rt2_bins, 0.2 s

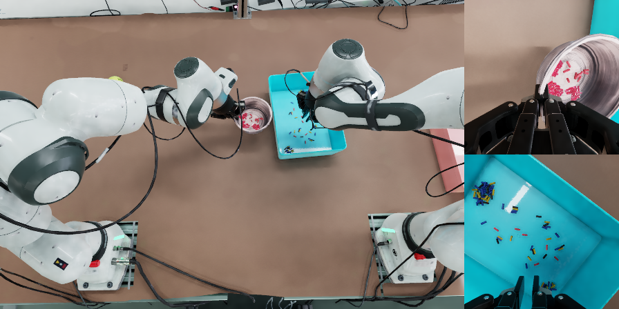R 396 -203 139, -3 3 -100, -78 -62 0, 15. L 418 47 113, 2 -35 -94, 6 -93 35, 6. Camera -20 55 1069, 30 1 -96, -3 -100 -2

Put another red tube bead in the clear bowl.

0 122 122 98 128 128 128 212 128 128 128 128 128 128 254
